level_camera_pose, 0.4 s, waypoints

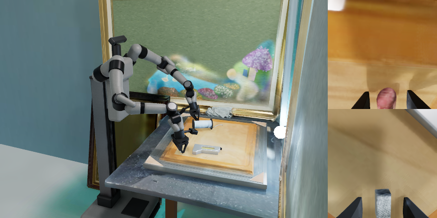R 102 784 1465, 15 99 7, 42 0 -91, 30. L 242 781 1923, 30 95 -6, 17 0 99, 27. Camera 847, 0 34 94, 100 0 0
R525696616515599507542500409030 L560695731530595494517500599027

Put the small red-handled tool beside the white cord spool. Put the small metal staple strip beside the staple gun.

R523684615515599506541499409031 L557684732530595495517500599028
